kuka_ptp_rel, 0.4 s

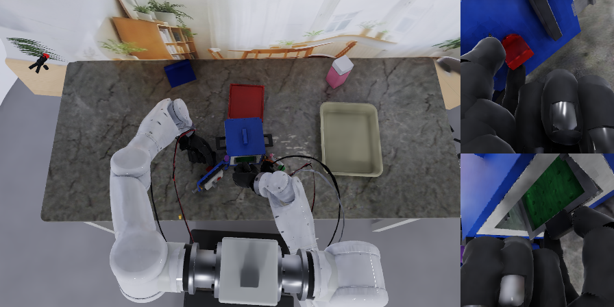R joints -101 -91 72 -104 139 -25 -62, 376 -2 52, 66 -11 -74, 2 -99 16, 24, tips -9 -125 211, -1 -152 198, -25 -123 111, 3 -113 108, 6 -116 93. L joints 26 -67 8 -37 -34 11 -73, 370 121 75, -61 -79 5, -5 -2 -100, 16, tips 21 142 194, 29 163 184, -4 137 98, 19 125 96, 23 129 78. Camera -14 32 1277, 34 2 -94, 4 -100 0

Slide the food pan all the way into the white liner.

R: PTP_REL {A1 -0.03, A2 -0.02, A3 -0.01, A4 -0.10, A5 0.08, A6 -0.28, A7 0.02}
R: GRIP(34.9)
R: SET_thumb({thumb_x -2.5, thumb_y 2.8, thumb_z 1.1})
R: SET_index({index_x -2.1, index_y -4.4, index_z 2.7})
L: GRIP(18.6)
